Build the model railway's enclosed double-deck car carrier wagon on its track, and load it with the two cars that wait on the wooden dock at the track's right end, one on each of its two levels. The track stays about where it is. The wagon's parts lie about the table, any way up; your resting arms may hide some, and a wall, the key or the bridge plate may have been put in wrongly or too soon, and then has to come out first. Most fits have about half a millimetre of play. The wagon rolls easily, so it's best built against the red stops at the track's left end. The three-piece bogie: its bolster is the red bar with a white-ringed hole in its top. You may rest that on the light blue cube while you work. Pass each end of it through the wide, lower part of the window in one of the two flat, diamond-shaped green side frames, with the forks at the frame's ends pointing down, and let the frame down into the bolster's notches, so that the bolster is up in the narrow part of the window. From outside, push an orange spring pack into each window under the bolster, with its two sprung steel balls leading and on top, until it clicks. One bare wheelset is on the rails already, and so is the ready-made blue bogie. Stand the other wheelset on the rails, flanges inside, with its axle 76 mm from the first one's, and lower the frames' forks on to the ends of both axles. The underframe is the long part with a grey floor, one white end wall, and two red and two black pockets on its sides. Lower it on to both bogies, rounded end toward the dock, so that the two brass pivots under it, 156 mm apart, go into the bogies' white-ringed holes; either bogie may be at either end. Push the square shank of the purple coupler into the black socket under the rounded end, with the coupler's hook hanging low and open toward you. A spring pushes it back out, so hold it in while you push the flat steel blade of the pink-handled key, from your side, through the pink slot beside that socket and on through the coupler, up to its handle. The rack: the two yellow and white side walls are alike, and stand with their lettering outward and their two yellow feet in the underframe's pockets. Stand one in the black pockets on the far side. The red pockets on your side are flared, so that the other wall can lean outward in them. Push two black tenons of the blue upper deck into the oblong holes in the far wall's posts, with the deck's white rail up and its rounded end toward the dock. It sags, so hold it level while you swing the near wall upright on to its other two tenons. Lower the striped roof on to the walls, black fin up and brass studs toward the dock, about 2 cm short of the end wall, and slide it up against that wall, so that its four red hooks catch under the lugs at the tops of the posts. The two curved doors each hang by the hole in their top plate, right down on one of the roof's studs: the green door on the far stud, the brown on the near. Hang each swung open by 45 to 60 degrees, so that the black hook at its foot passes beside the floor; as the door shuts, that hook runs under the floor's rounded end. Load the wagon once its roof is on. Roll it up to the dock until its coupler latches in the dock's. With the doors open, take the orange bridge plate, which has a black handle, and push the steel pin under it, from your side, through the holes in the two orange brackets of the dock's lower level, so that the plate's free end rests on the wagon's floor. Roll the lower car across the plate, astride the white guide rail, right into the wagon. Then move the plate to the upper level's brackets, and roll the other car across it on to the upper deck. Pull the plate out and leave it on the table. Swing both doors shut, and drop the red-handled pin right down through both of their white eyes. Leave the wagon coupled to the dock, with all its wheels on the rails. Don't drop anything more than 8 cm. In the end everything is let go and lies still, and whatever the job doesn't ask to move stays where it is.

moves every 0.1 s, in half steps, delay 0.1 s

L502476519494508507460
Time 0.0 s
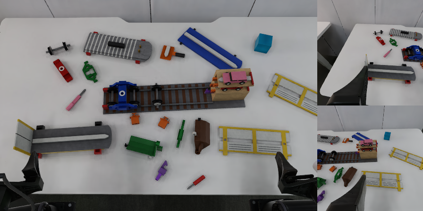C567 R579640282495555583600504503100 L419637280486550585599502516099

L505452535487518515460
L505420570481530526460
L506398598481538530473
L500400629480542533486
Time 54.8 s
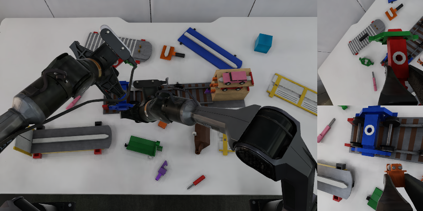C567 R486694327465591524593530521025 L464645340510581558564539434026

R505456535517470508490 L430476426533554529490
R507456536519462505490 L478520426518548512490
R509456535522456501490 L515550430504540498490
R510458533528444499490 L544568446490528487490
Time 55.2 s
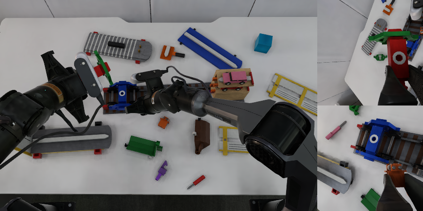C567 R488689332458588523587531540025 L453640328517573567537558427026

R509460531529436496490 L556572458481518482490
R510464522530428493490 L552562470479508483490
R511466515529424492490 L549558476478504486490
R513470505529420492490 L543558479477502488490
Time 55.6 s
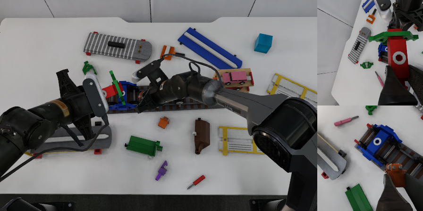C567 R491686337453586519567521571025 L461648321529576558534549420026

R514474498527418492490 L541558480478500490490
R520478487525416493490 L539556479479500492490
R523482479524416494490 L536556478479498492490
R533484466519416498490 L533554477477496493490
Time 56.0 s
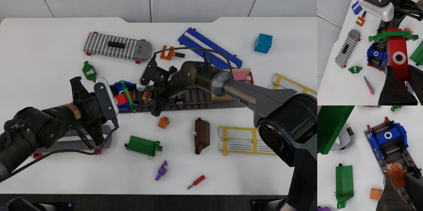C567 R495684336451587508529507595025 L467655318534579550536538415026

R541484458517416499490 L532554477477496493490
R547486444512418503490 L531554475477496493490
R554490430507420506490 L530554474477496493490
R542492427502434505490 L530554474476496495490
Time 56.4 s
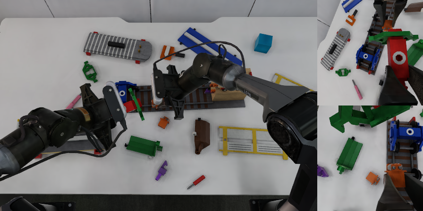C567 R502683331451587493484498599025 L472661315537583542539528412026

R528490431499446507490 L527554473477496497490
R504488446498466505490 L526552471477496497490
R484488454498480505490 L526552471477494497490
R477488467497490503490 L524552470475494498490
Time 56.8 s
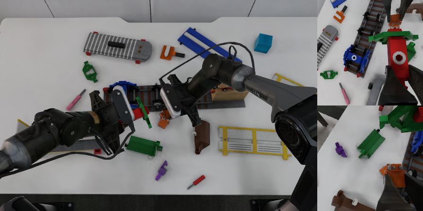C567 R507683322452586481458497591025 L476666311539585534540517410026

R472488471497494503490 L522552471475492498490
R479488481 L518546472479494498490
R485490487 L515540474482494499490
R491490491 L507532482487496501490
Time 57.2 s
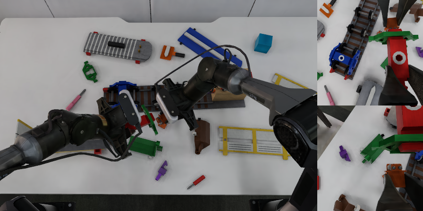C567 R504682319452585479455497589025 L480671308540587527543508410026

R492490492 L501528487490498502490
R492490492 L498524490493498503490
R492490492 L498522490495498502490
R493492494 L496520491495498504490
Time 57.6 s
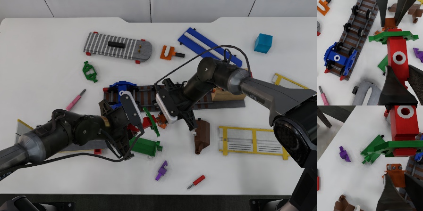C567 R504682319452585479455497589025 L481672307541588525544505411026

R496496495 L496522491495500504490
R498498496 L496518491
L498512495
L500506496
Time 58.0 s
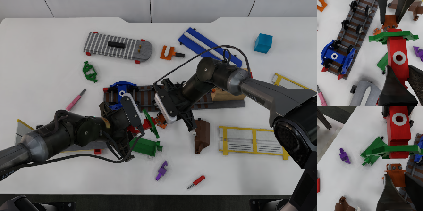C567 R503681318451585479455497589025 L481674306540589524545504411026

hold
hold
hold
hold
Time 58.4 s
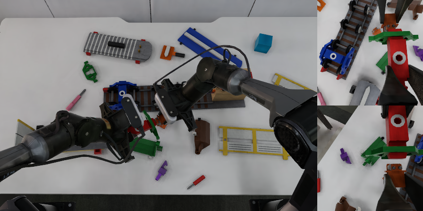C567 R503681318451585478455497589025 L481675306539589523544504410026

R498498496501502502490
R498496495
R498498495
hold
R499504503
R500504504
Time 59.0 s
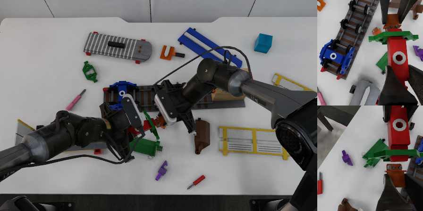C567 R503680317451584478455497589025 L481675306539589523544504410026

R500502504
R500502504
R500502504
hold
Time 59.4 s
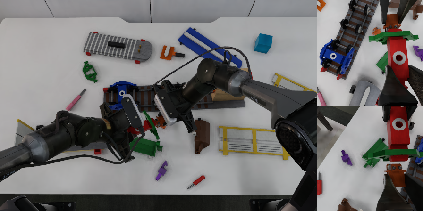C567 R503681317451584478455497589025 L481675306539589523544504410026

hold
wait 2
R497500497
R491502495499500503490
R491502495
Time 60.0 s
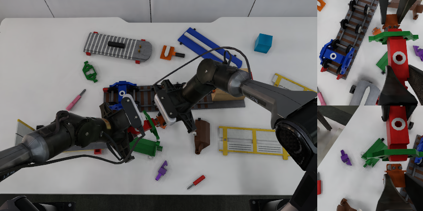C567 R503681317450584479456496590025 L481675306539589523544504410026

R495502498
hold
hold
hold
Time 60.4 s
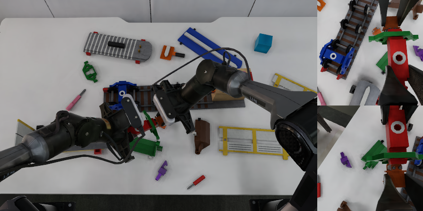C567 R502681317449584479456496590025 L481675306539589523544504410026

hold
R496502495
R492502492
R489502490
R486502489
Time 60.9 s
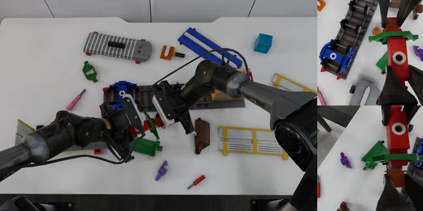C567 R501681316450584479456496590025 L481675306539589523544504410026

R484502488
R484500488
R483498486
R479498483 L501498502
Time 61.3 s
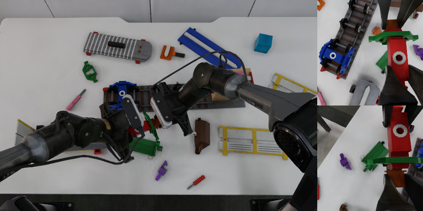C567 R500681315450584480456495590025 L480675305539589523544504410026

R477498482 L502496504
R476496480 L502496504
R475496478 L502496505
R472496477 L505494507
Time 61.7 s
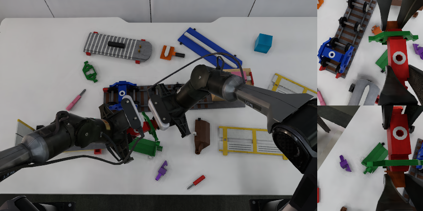C567 R499682315450584480457496590025 L480676305538590522544503410026

R476496480 L505494507
R482494484 L505494507
R485494487 L505494507
R485496487 L505494507
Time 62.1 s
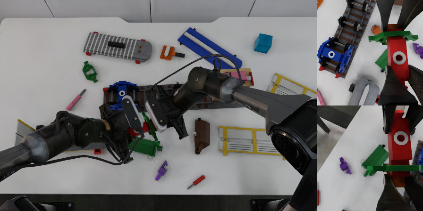C567 R497682313450584480456495590025 L480676305538590522544503410026

R485494487 L505494507
R485494487 L505494507
R485496487 L504494505
R485496487 L504494505
R498498496498500501490 L504494505
R511502506500502500490 L504494505
R510502507500502500521 L504494505
R508502503500502500521 L504494505
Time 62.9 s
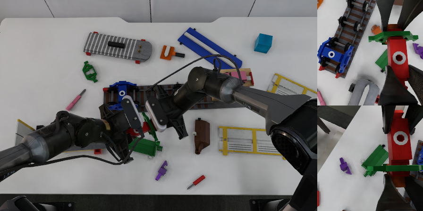C567 R497682314450584480457496590027 L480676305538590522544503410026

R507502501500500500517 L502496504
R505500502 L498502496
R505500502 L496504495
R505500502 L496502495
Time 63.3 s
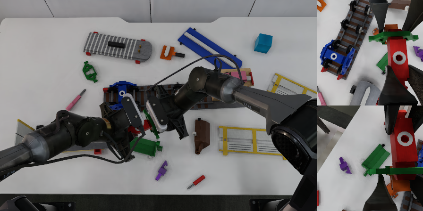C567 R497682314450584481457495590045 L481675306539589524545504411026

R505500502 L496504495
R516480506 L497504497
R528462509 L497502497
R535448511 L497502497
R540442515 L497502497
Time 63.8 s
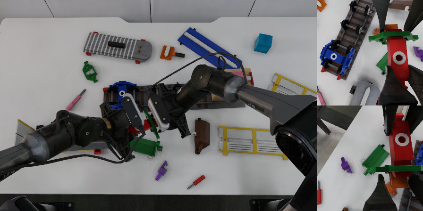C567 R499679314449584480458496590045 L481675306540589524545504411026

R530460513 L497504497
R517478510 L497502497
R509492505 L497502497
R504494505 L497502497
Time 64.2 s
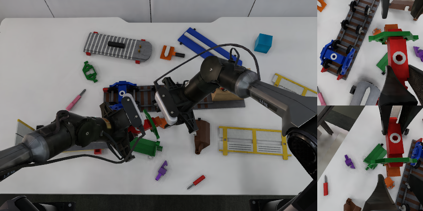C567 R503673315449583480458496590045 L481675306540589524545504411026

R505494507 L498502496
R504496505 L498502496
R503498503 L498502496
hold
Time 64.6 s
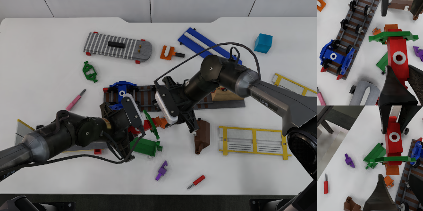C567 R503673315450584480457496590045 L481675306539589523545504411026

hold
hold
R502494504496512500513 L509514505504498498490
R502488505492522497513 L519528509507496495490
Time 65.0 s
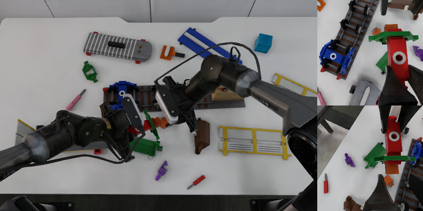C567 R504673316450584480457496590048 L481675306539589523545504411026

R503484507484538494507 L530538518516494493490
R505486507479550492500 L537542523525492491490
R504490509473562488500 L548538540541488489490
R503496512468570486500 L557534554554484485490
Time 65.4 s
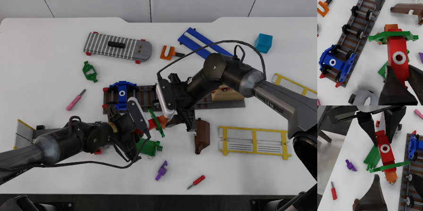C567 R504669316449584483477506597058 L486680308542585533547511412026

R503502512466574487500 L550518554551484486490
R502500514468574486500 L538500547543486488490
R499498513468574488500 L520494531525490491490
R499498512469576490500 L507496516514494496490
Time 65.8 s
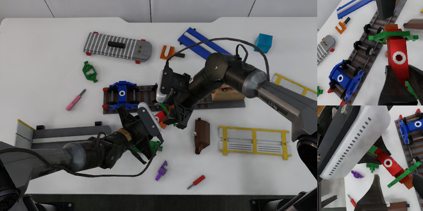C567 R506669318451586486519526595058 L494683316544571555553529420026

R497498512470576491500 L501500506506498499490
R497498512471576493500
R496500511471576493500
R498500510471576493500
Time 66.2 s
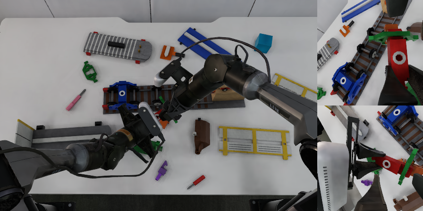C567 R506668319452587492558539572058 L494682317544569558554531422026

R497500508472576495500
R497500508472576495500
R497502508471576498500
R498504505471576498500
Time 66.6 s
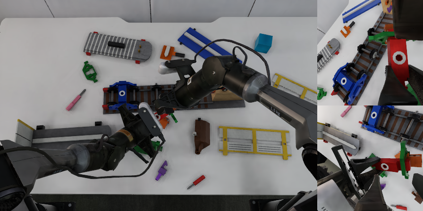C567 R507667320453588497583545533058 L494682317544568559554532422026

R498504505471576500500
R497504503472576501500
R496506500472576501500
R496508500472576501500
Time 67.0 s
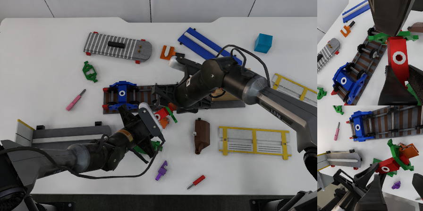C567 R507667321454589501588545486058 L494683317544568559554532422026

R496510495472576501500
R498512495473576503500
R497514493475568502500
R496518491477562503500
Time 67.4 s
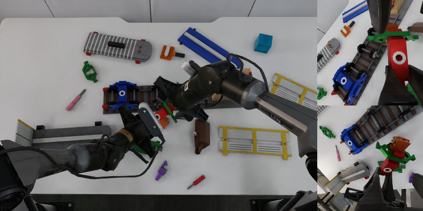C567 R506668320456590506573539443058 L494683317544568559554532422026

R495520493484546503500
R491522495490532502500
R490520498496516502500
R491522500500508500500
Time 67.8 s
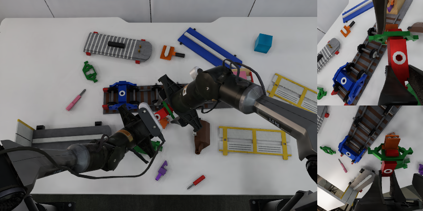C567 R506669318458590508555533423058 L494683317544568559554532422026

R494520501
R496518500
R497518497
R497518497
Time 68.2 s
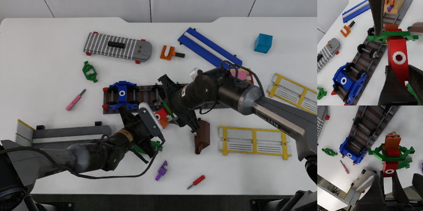C567 R505670319457590510552533421058 L494683317544568559554532422026

R497516497
R499514498
R499508498
hold
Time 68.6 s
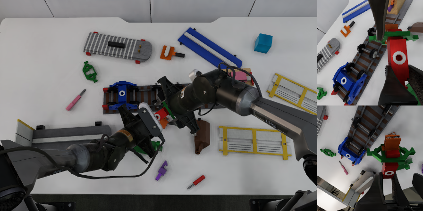C567 R505672318458590510553533422058 L494683317544568559554532422026

hold
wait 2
R496508502
R493518503
R489526505
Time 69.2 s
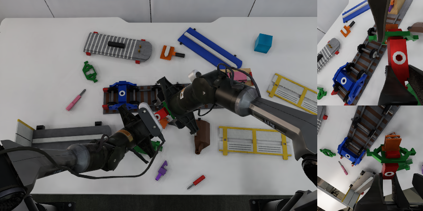C567 R505673318458590510553533422058 L494683317544568559554532422026

R487528506
R488520503
R490516502
R489514500499500503500
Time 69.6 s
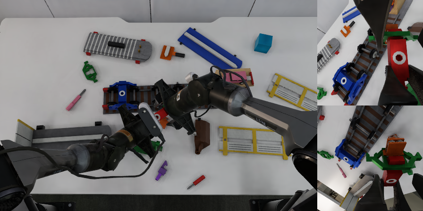C567 R503677319459591510554533422058 L494683317544568559554532422026

R489514500
R489512500
R489512500
R489512500
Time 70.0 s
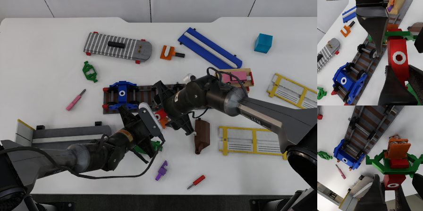C567 R502680320459591510554533422058 L494683317544568559554532422026

R489510500
R491504500
R495500498
R496498500
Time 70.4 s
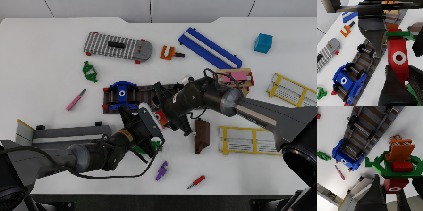C567 R502682320459591510554533422058 L494683317544568559554532422026

R496498500
R496498500
R497498499
R498498501499500503460
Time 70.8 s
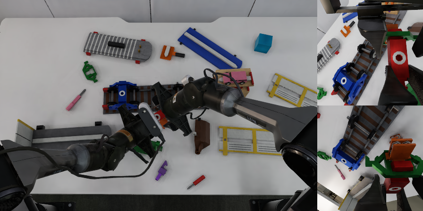C567 R501682320458590510553533422058 L494683317544568559554532422026

R498498501501500502460
R501498502501500502460
R503500501500500500475
R503500501500500500476
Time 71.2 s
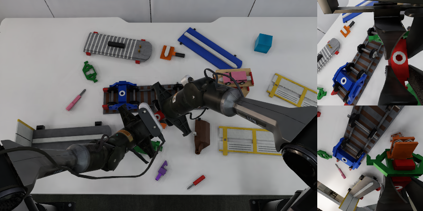C567 R501681320457590510553533422026 L494683317544568558554532422026

R502500499500500500475
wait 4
L500500500499498498527
L500500500499498498527
L500500500499498498521
R497494503 L501504497
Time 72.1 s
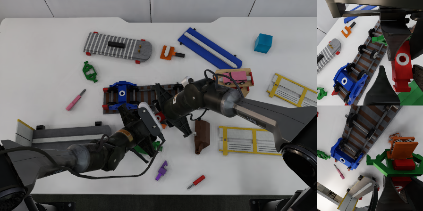C567 R501682319458590509554533422026 L494682318544567559555532423049

R496494506 L500504496
R497494503 L500504496
R497494503 L500504496
R497494503 L490490483
R497494503 L480474469499502503500
R497496503 L469464459
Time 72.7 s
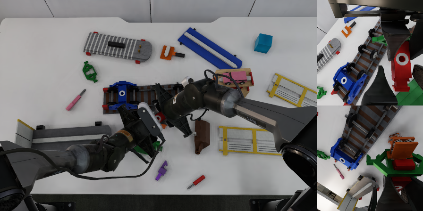C567 R501682319458590509554533422026 L494681317544567559556531423051

R499496503 L467460455
L477476468
L487490481
L493500490
